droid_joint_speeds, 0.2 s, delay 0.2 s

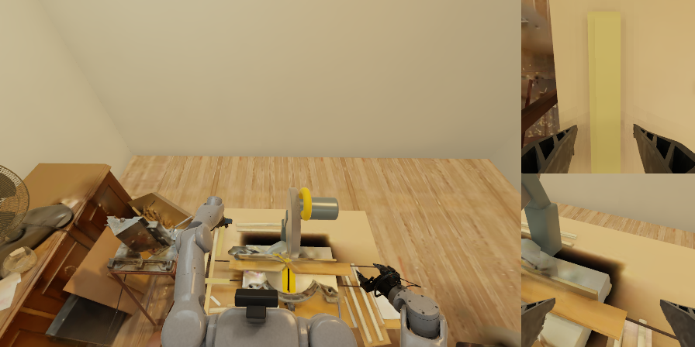R joints 14 57 -8 -127 53 33 49, 249 -419 299, 76 25 -60, 33 -94 2, 78. L joints 2 -79 75 -36 -160 49 -2, 558 244 22, 9 0 -100, -2 -100 0, 42. Camera -80 -26 1239, 66 4 -75, 3 -100 -2

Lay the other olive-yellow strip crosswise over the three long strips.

[0.00, 0.00, 0.00, 0.00, 0.00, 0.00, 0.00, 0.00, 0.05, -0.01, 0.00, 0.07, 0.01, 0.01, -0.01, 0.45]
